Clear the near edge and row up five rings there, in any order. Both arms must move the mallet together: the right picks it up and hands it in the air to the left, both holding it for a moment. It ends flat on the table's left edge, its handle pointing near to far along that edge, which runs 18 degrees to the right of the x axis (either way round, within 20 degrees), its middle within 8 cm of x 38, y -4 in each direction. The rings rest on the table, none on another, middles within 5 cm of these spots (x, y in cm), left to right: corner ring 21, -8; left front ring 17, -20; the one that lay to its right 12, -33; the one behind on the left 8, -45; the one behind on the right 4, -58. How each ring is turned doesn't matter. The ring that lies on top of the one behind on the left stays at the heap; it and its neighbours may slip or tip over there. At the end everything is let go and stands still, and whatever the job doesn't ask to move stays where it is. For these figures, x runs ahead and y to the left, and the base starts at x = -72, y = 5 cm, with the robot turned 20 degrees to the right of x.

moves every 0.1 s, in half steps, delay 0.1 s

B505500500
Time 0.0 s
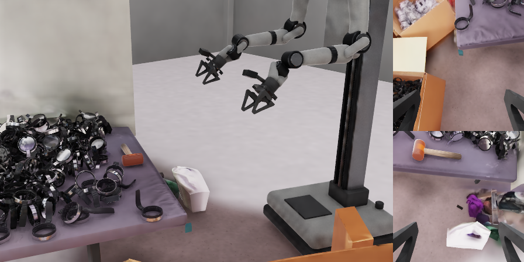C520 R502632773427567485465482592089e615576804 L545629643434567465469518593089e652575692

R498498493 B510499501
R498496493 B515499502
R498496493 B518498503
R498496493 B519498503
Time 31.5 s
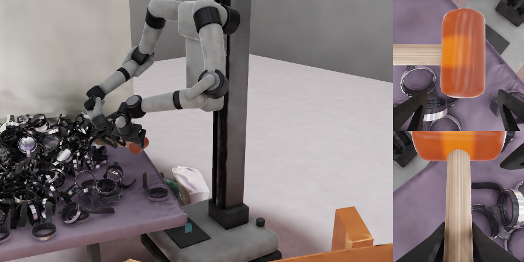C520 R421678682558579479465501406027e440601758 L439672663517587546594499467074e514597617

L508520521
L506508513e496498500
L502502508500502500460e495496497
L501502503500502500460
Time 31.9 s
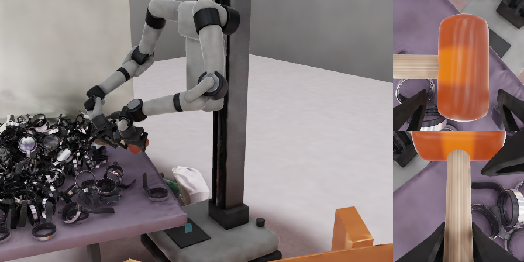C520 R421678682558579479465501406027e440601758 L441675667518587547594499466067e514599619

L499500502500502500460
L499502502500500500460
L499502502500500500460
L502502501500500500460
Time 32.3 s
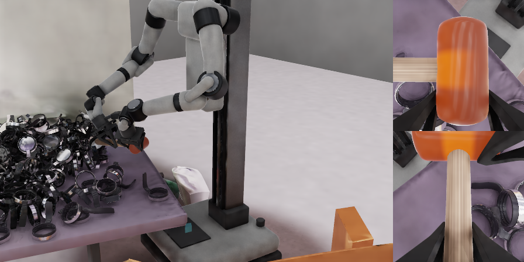C520 R421678681558579478465500406027e440601758 L441675667518587547594499465048e513598619

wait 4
R500502500500500500529
R500502500500500500529
R502502501500500500525
R502504501500500500507
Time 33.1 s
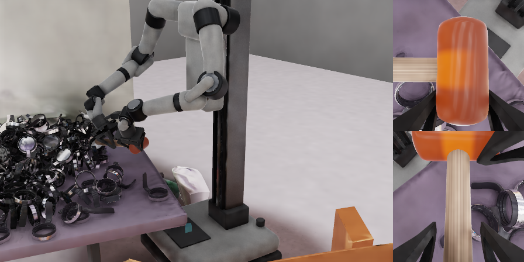C520 R421678681558579478465500406051e440601758 L441675667518587547594499465048e513598619

R502504501
R501504503
R501504503
R492492505
R483480509
R474466512
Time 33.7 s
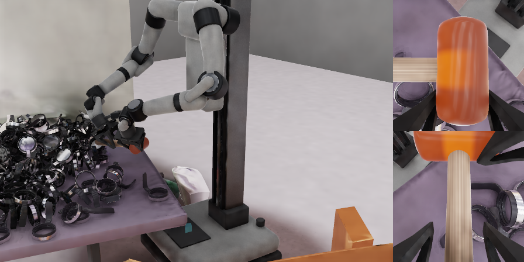C520 R421677681558578478464500407054e439600758 L441675667518587547594499466048e513598618

R461454514e466454510
R465462512e465452507
R468472511
R486488508 L506502482500492500490
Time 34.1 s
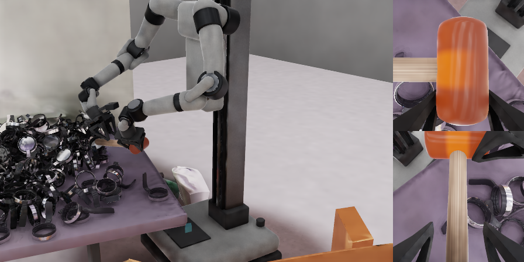C520 R415669683558579478465499406054e434593760 L441675667518587547594499466048e514598618

R499500506 L513504463500484500490
Re488484497 L525502426500470500490
Re486480496 L534502404500460500490
R494502503503508502496 L545506385498454499490
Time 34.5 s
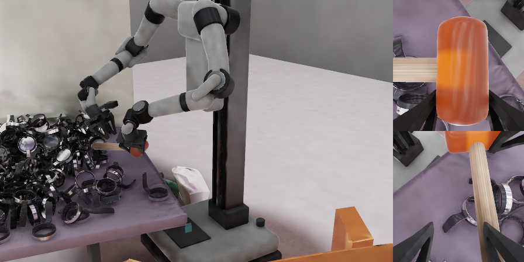C520 R415669684558578478465500406054e433591760 L444676657510587549598500480048e520595615

R493504500504516505500 L549508378498450499490
R506514501509528505500 L549506378500450500490
R514522504511536504500 L551506379501450498490
R519532511513544505500 L548514384501452498490
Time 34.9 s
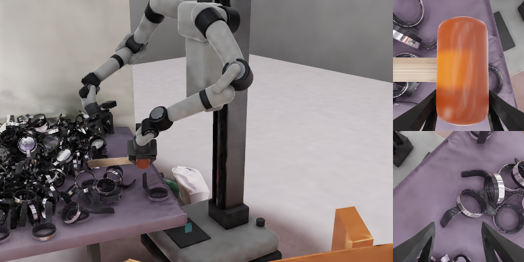C520 R412668683551582472451500413051e433588764 L452677632491587549599500517048e534587609

R518534513513550505500 L546522388500456500490
R519532511513552505500 L539544407500468500490
R519534511513552505500 L532556426501478498490
R520532510513550505500 L516568454502488501490
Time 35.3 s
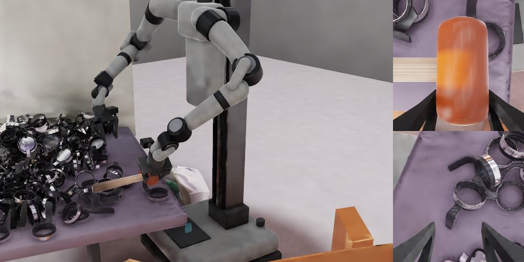C520 R414673683534587463423503436051e436586771 L462684610479587544590499544048e540584608

R519532511516550505500 L504576474
R520532510515550506500 L500572488
R521532508513550505500 L500562493
R524530507512544503500 L497548501
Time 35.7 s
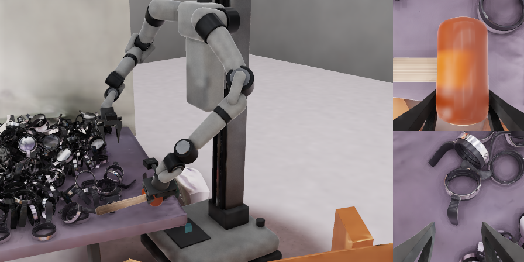C520 R414677685513592463405501469051e440589773 L465699603477587543588500548048e535595613

R525526501510538503500 L488534500
R514518499507526504500 L486526503
R516516500504516500500 L485522502
R512512503503508499500 L488510500
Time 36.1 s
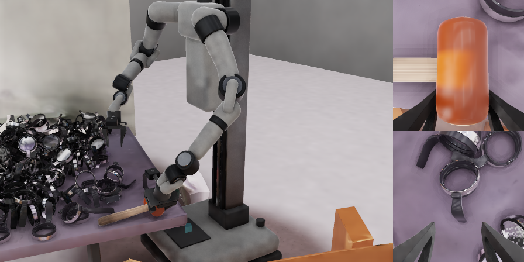C520 R416681685502594466400499493051e444595772 L465707603476587544588500548049e529601617

R509508501 L495504501
R508506502 L499502502501500498523
R508506502 L502502501501500498523
R510508503 L502502501501500498520
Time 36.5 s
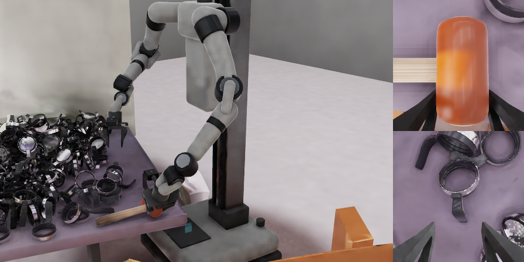C520 R417681685501594466400499495051e445596772 L464707603476586544588501547049e526602618

R509508505
R507506504
R503504502
R501504503
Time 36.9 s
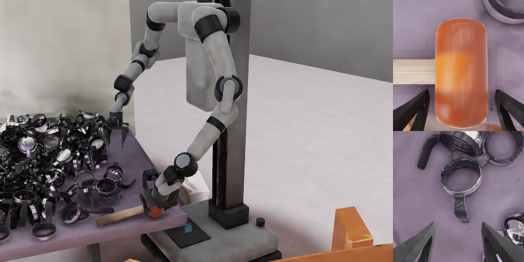C520 R418681685501594466400500495051e445596772 L464708603476586545588500547069e526602618

hold
hold
R497514498502498501500 L501482494
R496526495502496501500 L503466490
R496540491500492500500 L509446485
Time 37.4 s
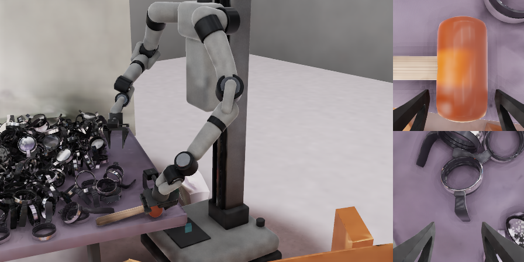C520 R418684686501595468400500495051e445597771 L464705602476586544588500548069e528600616

R495546485498488499500 L517442482
R497540486498490499500 L525442473
R497530486498494499500 L531446467
R498520487 L526458476
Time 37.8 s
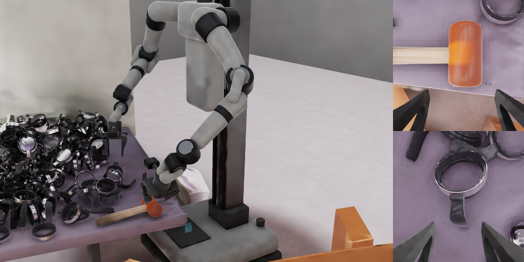C520 R416692686503595469400500491051e445599767 L465694597475586544588501548069e535593611

R500516488 L526460476
R503518490497496501500 L525454473
R502518492 L526452469
R504520493 L525450466
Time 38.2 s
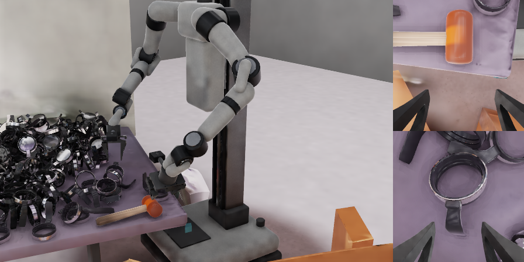C520 R416695684503595468401499490051e445601765 L471686591476587544587499549069e540585607

R505522491 L524448468
R505518491 L518458474
R506518494 L512466479
R504520493 L510472487
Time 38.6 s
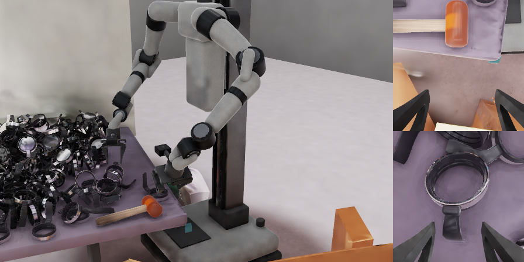C520 R415699683502595468401499489051e446603763 L477676582477587543587499548069e542577605

R508514495499496497460 L504484498
R508506495499496497460 L497494501
R502502497498498499464 L496498507
R502502497498498499483 L496498507
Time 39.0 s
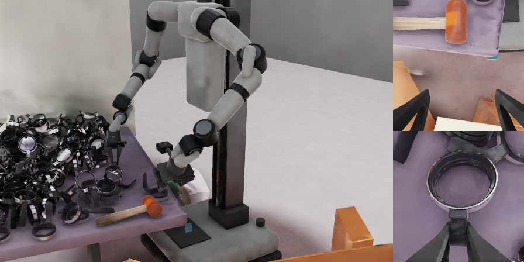C520 R416701683503595468401500489017e446604762 L479673581477587544588499548069e543575604

R503502495498498499484 L496500507
R505502496498498499484 L495500509
R504488498 L497500505
R504476500 L497500505
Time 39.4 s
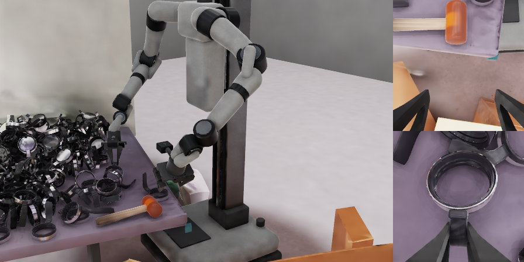C520 R416701683504595468401500488017e446604762 L479673581477587544588499548069e543575604

R505470503 L500502504
R507478516 L500502504
R507482516
R508486510
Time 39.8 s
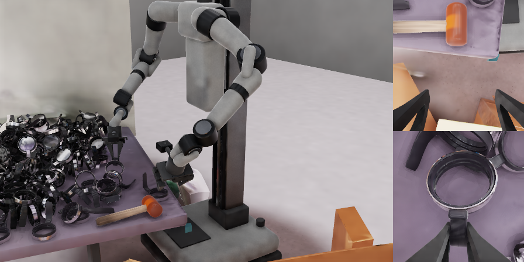C520 R417695682504594466401500487017e446602764 L478673581477587544588500547069e543575604

R505494508
R504494509
R506490510
R507490509
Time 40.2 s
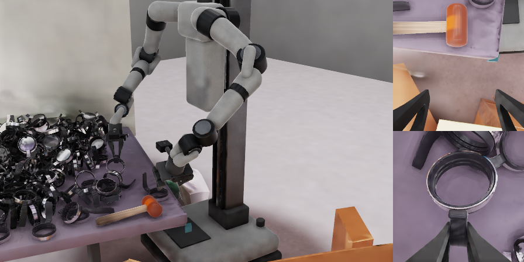C520 R418692683505594466401500487017e445601766 L478672582477586544588500547069e543575604

R508492510
R507496509
R505500508
R503504507
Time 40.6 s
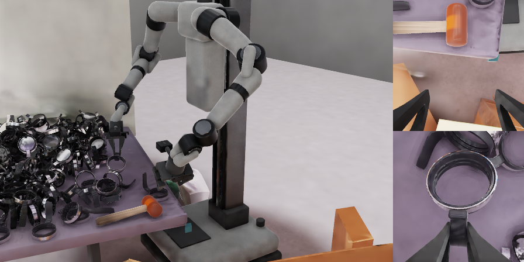C520 R419690683504594466401500487017e445599768 L478672581477587544588500547069e543575604

R502502504
R502502504
R502502504
R502504504
R501504503
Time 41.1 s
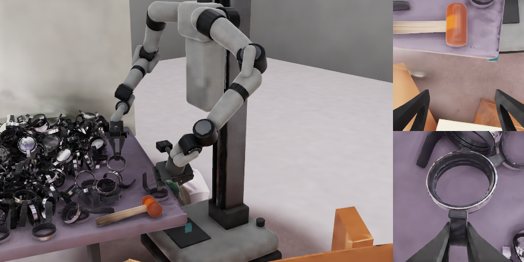C520 R419691684504594466401500487017e445599768 L478672581477587544588500547069e543575604

hold
hold
R514504511
R531506523
R562510541
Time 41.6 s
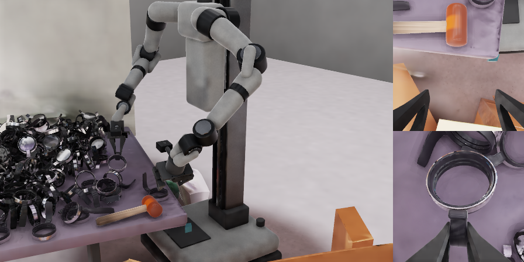C520 R421690685503594466401499488017e446599770 L478672581477587544588500547069e543575604

R578514556
R587518561
R584520559
R552526531
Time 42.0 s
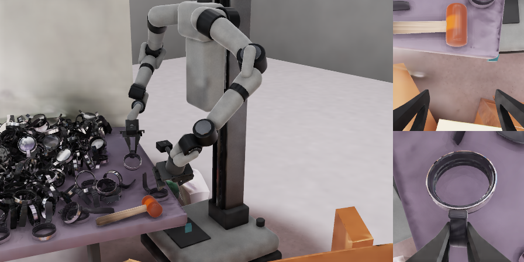C520 R433693694503594467401500488017e450596777 L478672581477587544588500547069e543575604

R522536511
R502536501
R494526490
R494514490
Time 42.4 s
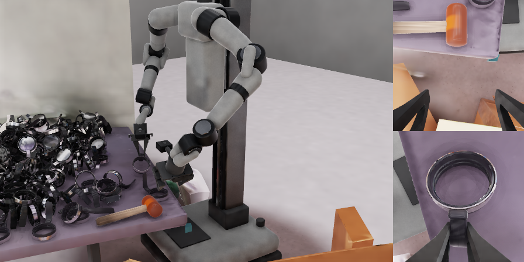C520 R441699701505595469401501488017e454597779 L478672581477587544588500547069e543575604

R498504492
R496498491496500502529
R495498492498500503529
R497500493499500502524
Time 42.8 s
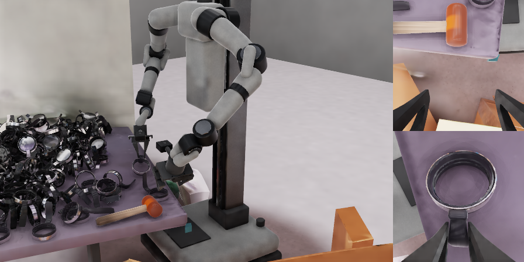C520 R441701701505595468401501488030e454598779 L478672581477587544588500547069e543575604

R497498493497498501506
R497498493
R495500497
hold
